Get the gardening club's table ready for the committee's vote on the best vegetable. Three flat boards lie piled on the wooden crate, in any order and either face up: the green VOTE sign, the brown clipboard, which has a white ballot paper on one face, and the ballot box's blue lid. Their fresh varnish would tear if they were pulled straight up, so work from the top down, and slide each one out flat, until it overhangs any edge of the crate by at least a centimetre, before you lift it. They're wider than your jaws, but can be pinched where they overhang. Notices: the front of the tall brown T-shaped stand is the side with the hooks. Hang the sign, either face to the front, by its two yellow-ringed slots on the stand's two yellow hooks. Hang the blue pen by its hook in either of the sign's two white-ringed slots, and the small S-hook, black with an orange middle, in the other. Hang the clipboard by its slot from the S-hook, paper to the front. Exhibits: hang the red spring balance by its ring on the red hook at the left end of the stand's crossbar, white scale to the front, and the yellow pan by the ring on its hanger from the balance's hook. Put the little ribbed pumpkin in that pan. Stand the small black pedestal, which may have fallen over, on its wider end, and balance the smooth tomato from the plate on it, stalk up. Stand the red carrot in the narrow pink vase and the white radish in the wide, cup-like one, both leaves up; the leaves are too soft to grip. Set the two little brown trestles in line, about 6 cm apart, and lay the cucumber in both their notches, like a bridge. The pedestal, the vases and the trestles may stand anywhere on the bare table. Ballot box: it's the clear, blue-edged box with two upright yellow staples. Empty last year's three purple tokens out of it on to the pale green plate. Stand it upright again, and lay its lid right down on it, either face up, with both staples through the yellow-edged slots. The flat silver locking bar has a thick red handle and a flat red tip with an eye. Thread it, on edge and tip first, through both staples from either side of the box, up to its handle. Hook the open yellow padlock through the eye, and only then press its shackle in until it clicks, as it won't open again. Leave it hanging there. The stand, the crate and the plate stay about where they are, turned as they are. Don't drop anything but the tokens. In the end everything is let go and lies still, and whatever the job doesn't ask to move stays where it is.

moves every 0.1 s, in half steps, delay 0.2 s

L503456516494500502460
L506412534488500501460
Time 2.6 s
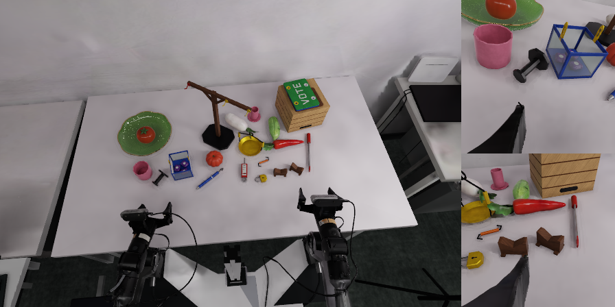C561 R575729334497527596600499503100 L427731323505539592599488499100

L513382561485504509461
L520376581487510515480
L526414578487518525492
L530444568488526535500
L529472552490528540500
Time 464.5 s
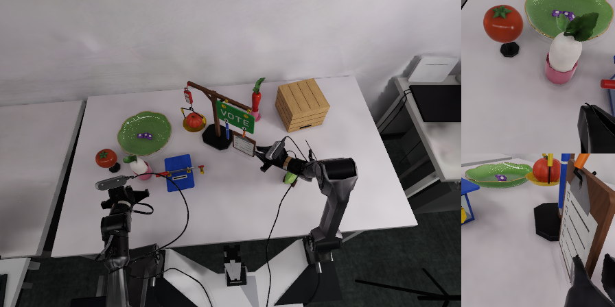C561 R525739386419518556556495582020 L409708331474563573596508527000

R517498483
R517498483494502498500
R511500487
R507502490
R504504492
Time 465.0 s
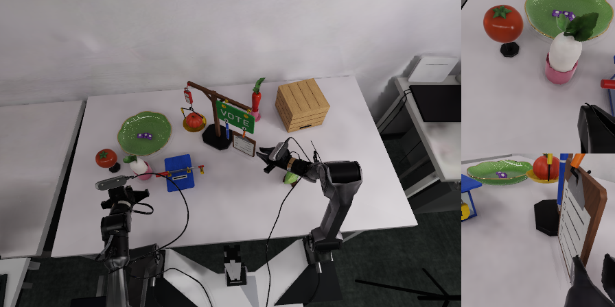C561 R528738383420520556556495583020 L409708331474563573596508527000

R502502494
R502502494
R502502494
R502502494
hold
hold
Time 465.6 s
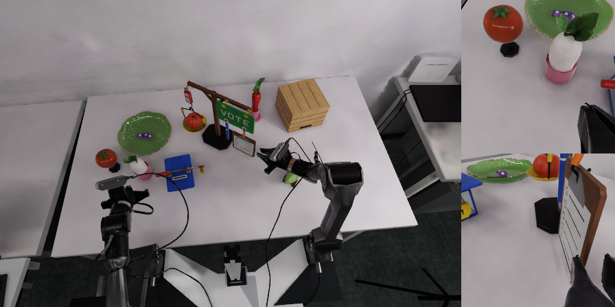C561 R529738383420521556557496582020 L409708331474563573596508527000

hold
hold
R523488517504512492500
R546478535509524482500
R542480532509522484500
R554476535507528482500
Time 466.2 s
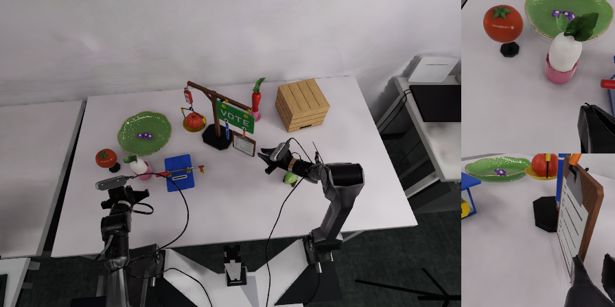C561 R530737383422523558558494581020 L409708331474563573596508527000

R562470535507532482500
R554474529507528484500
R561472525507530484500
R569468522505534484500
R561470517505530486500
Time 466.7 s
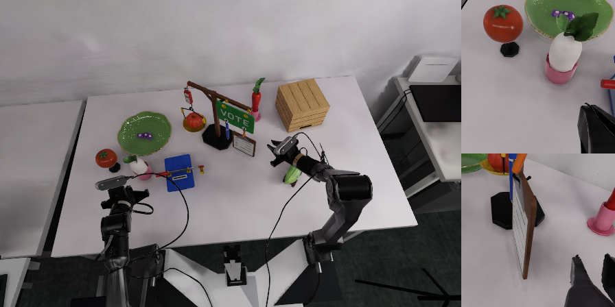C561 R541731389437528572571483568020 L409708331474563573596508527000

R567466514503532488500
R572464508501534488500
R566468506501532490500
R570468498499534490500
R575464490498534492500
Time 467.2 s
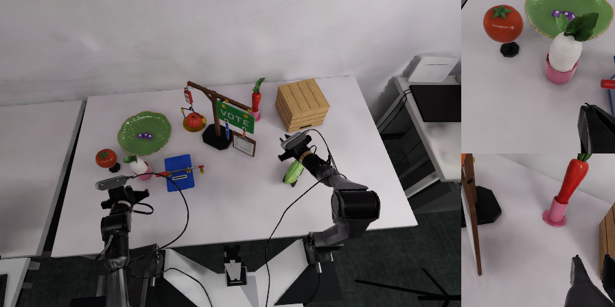C561 R554724390457531585582474551020 L409708331474563573596508527000

R569466488498532494500
R567468480496532496500
R570468472494534498500
R566472470494534498500
R562474459492534502500
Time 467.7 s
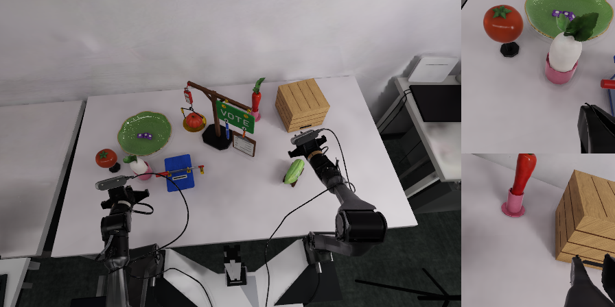C561 R568716387479534592590469532020 L409708331474563573596508527000

R561478449490534503500
R555480449490530505500
R547484439488528507500
R542488430485528511500
R538490426485528515500
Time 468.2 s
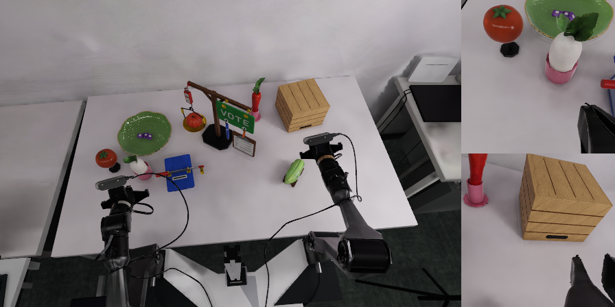C561 R580710377500539592595471513020 L409708331474563573596508527000

R524498419483524517500
R513502417483520519500
R505506416483516521500
R501506438487512515500
R491508447489506515500
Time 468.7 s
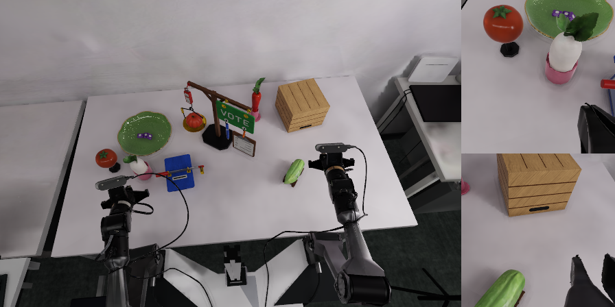C561 R586708360512548587598481497020 L409708331474563573596508527000

R486508455491502514500
R484506459491500514500
R484506465491500512500
R487504473494500508500
R489502479496500506500
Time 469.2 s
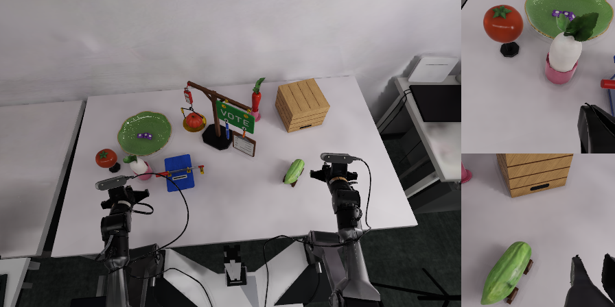C561 R585709348511555583599491493020 L409708331474563573596508527000

R491502483498500506500
R491502483498500506500
R491502483498498506500
R489502485496498506500
R491500489498498504500
